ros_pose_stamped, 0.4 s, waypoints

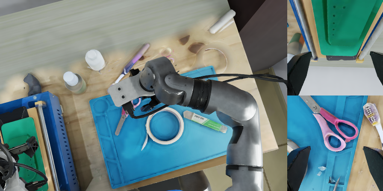R 300 -15 45, -5 32 -95, 99 15 0, 69. L 247 270 160, 41 2 -91, -5 100 -1, 79. Camera 165 8 760, 18 -5 -98, -29 -96 0
right_pose: {position: {x: 0.3001, y: -0.0147, z: 0.0447}, orientation: {x: -0.642, y: -0.749, z: -0.107, w: 0.126}}
right_gripper: {position: 0.0687}
left_pose: {position: {x: 0.2469, y: 0.2702, z: 0.1598}, orientation: {x: -0.027, y: 0.978, z: 0.003, w: 0.209}}
left_gripper: {position: 0.0790}

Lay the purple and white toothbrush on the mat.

right_pose: {position: {x: 0.3517, y: -0.0291, z: 0.0675}, orientation: {x: -0.542, y: -0.833, z: -0.110, w: 0.014}}
right_gripper: {position: 0.0395}
left_pose: {position: {x: 0.2469, y: 0.2701, z: 0.1600}, orientation: {x: -0.027, y: 0.977, z: 0.003, w: 0.209}}
left_gripper: {position: 0.0796}
